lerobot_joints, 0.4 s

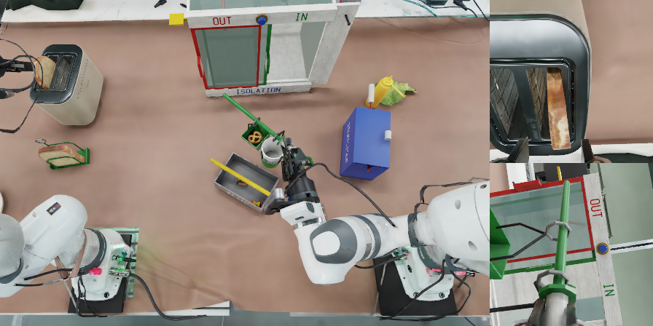R joints -53 1 143 -149 -100 97 68, 258 -73 309, 98 20 -5, 8 -17 98, 18. L joints 51 -5 -28 -137 -53 159 -110, 556 750 267, 58 -2 -82, 3 100 0, 43. Camera -50 34 1037, 33 1 -94, -1 -100 -1
{"right_j1.pos": -53.1, "right_j2.pos": 1.4, "right_j3.pos": 142.8, "right_j4.pos": -148.8, "right_j5.pos": -99.8, "right_j6.pos": 96.6, "right_j7.pos": 68.4, "right_grip.pos": 22, "left_j1.pos": 50.9, "left_j2.pos": -5.4, "left_j3.pos": -28.0, "left_j4.pos": -136.9, "left_j5.pos": -52.7, "left_j6.pos": 159.2, "left_j7.pos": -110.2, "left_grip.pos": 51}

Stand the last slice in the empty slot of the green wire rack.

{"right_j1.pos": -53.1, "right_j2.pos": 1.4, "right_j3.pos": 142.8, "right_j4.pos": -148.8, "right_j5.pos": -99.8, "right_j6.pos": 96.6, "right_j7.pos": 68.4, "right_grip.pos": 0, "left_j1.pos": 51.0, "left_j2.pos": -4.2, "left_j3.pos": -28.7, "left_j4.pos": -135.6, "left_j5.pos": -49.2, "left_j6.pos": 159.8, "left_j7.pos": -114.2, "left_grip.pos": 52}
